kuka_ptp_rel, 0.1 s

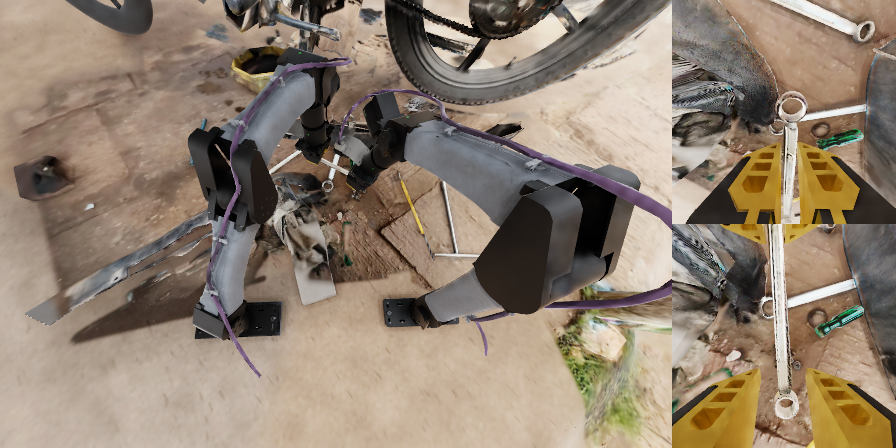R joints 18 103 77 -44 -12 -37, 375 -79 116, 25 30 -92, 84 -55 5, 40. L joints -25 143 140 -85 0 -86, 441 33 116, 2 -2 -100, 87 -49 3, 11. Camera 60 3 589, 33 -3 -94, -4 -100 2

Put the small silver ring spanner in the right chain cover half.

R: PTP_REL {A1 0.10, A2 0.31, A3 0.02, A4 0.36, A5 0.02, A6 0.07}
R: GRIP(40.0)
L: GRIP(0.0)
